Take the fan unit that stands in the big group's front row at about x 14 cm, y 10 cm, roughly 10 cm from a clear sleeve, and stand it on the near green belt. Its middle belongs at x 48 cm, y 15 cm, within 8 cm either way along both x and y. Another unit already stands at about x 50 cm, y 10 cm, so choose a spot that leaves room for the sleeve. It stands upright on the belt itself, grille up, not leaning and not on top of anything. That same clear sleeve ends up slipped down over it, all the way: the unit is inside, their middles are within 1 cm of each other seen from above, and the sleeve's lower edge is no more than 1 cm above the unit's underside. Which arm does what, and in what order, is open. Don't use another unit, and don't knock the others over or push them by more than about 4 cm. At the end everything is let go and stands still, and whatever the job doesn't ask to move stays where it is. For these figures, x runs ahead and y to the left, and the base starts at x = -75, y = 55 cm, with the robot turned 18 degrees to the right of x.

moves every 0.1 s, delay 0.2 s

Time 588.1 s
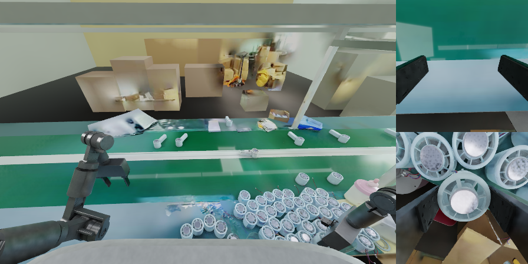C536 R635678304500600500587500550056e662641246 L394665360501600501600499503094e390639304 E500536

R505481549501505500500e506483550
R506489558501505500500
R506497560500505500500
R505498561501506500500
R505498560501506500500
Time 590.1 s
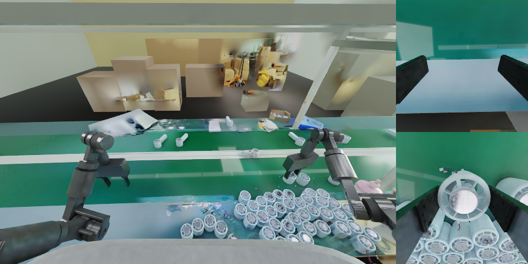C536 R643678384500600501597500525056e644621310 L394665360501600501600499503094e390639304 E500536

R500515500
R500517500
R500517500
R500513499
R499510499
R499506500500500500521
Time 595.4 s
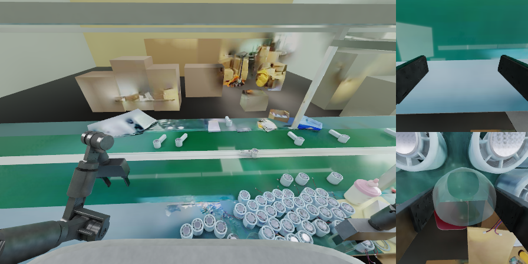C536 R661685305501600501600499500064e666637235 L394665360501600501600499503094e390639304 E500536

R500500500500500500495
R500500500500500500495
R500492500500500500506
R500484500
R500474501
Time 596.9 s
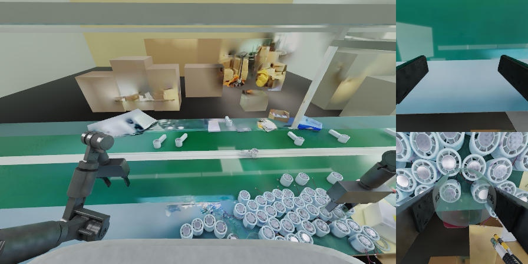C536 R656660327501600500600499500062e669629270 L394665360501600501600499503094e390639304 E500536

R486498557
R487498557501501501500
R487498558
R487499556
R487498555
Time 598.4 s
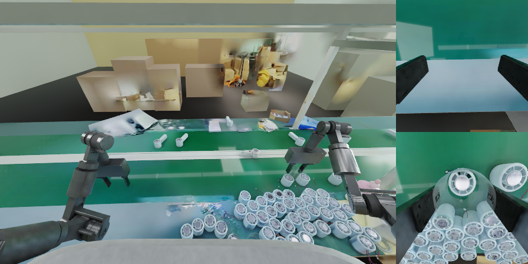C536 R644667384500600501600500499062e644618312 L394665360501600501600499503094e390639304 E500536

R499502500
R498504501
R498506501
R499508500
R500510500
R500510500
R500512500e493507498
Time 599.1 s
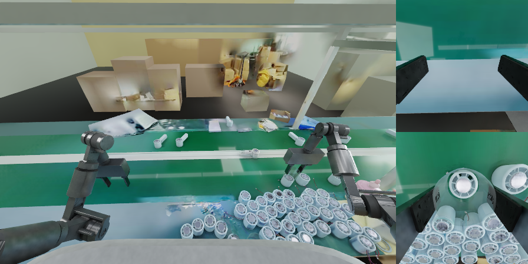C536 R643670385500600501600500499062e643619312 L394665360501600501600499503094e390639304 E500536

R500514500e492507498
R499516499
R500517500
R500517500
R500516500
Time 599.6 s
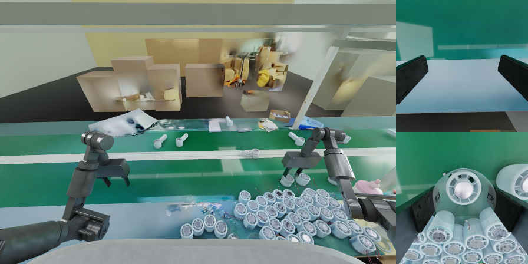C536 R643677385500600501600500499062e641622311 L394665360501600501600499503094e390639304 E500536

R500512499
R500508500
R500505500
hold
hold
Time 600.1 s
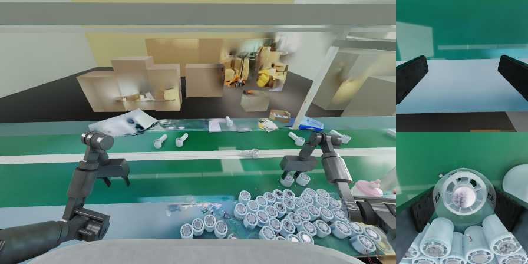C536 R643684385500600502600500499062e640624309 L394665360501600501600499503094e390639304 E500536

hold
R500500500500500500520
R500500500500500500520
R500500500500500500505
hold
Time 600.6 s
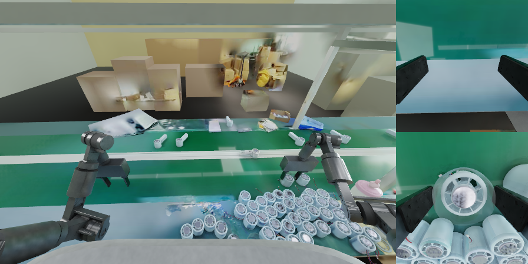C536 R643684385500600502600500499079e640624309 L394665360501600501600499503094e390639304 E500536

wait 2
R500494500
R500488500
R500479500500500500506
R500470500500500500506
R500469500500500500506
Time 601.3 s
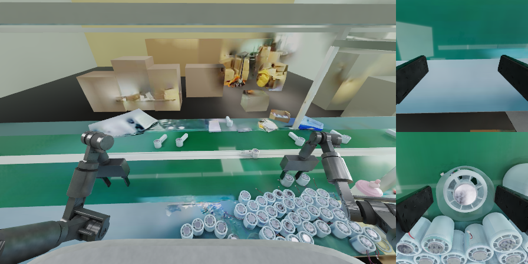C536 R643683385500600501600500499082e640624309 L394665360501600501600499503094e390639304 E500536

R501470501
R500478501
R500485500e495497505
R500493500e495499503
hold
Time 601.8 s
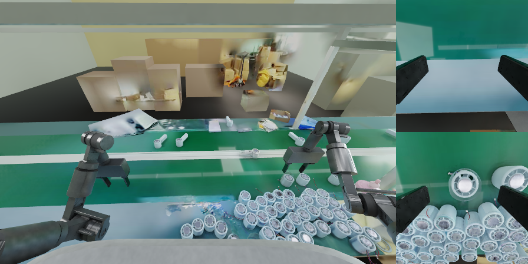C536 R643667385500600501600500499092e641618313 L394665360501600501600499503094e390639304 E500536

hold
hold
hold
hold
hold
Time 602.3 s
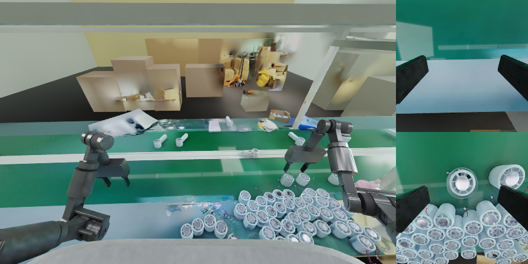C536 R643665385500600501600500499092e641618314 L394665360501600501600499503094e390639304 E500536

hold
hold
hold
hold
hold
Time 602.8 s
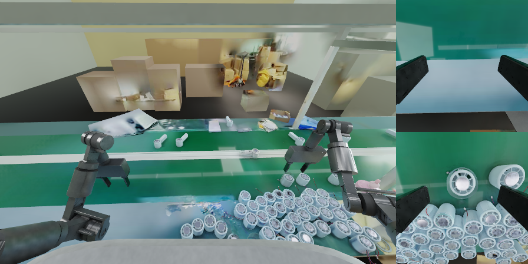C536 R643665385500600501600500499092e641618314 L394665360501600501600499503094e390639304 E500536

hold
hold
hold
hold
hold
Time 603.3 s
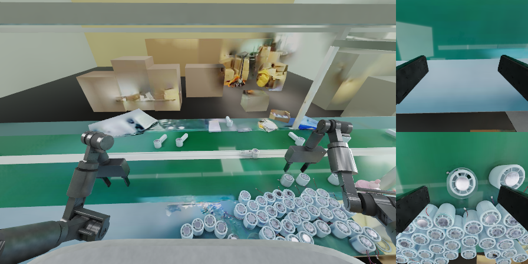C536 R643665385500600501600500499092e641618314 L394665360501600501600499503094e390639304 E500536

done
